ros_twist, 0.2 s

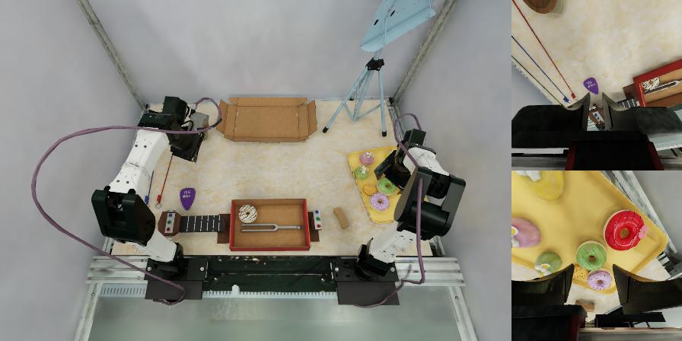R 294 -447 52, 20 -27 -94, -76 -65 3, 79. L 330 256 189, 34 -15 -93, -42 -91 0, 24. Camera -162 0 960, 50 4 -87, 1 -100 -4

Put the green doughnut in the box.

right_twist: {linear: {x: 0.003, y: -0.002, z: -0.035}, angular: {x: 0.02, y: -0.01, z: -0.01}}
right_gripper: {position: 0.080}
left_twist: {linear: {x: 0.000, y: 0.000, z: 0.000}, angular: {x: 0.00, y: 0.00, z: 0.00}}
left_gripper: {position: 0.024}
